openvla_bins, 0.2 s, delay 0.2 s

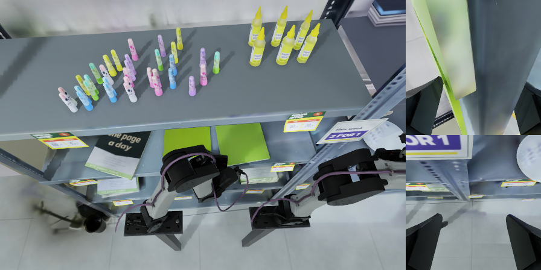R 555 86 761, -2 -43 90, 100 -6 0, 87. L 15 107 1039, 6 -53 84, 0 85 53, 87. Camera 931, -1 -50 -87

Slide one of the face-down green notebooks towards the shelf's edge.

128 128 128 128 128 128 255 129 132 126 129 127 125 255
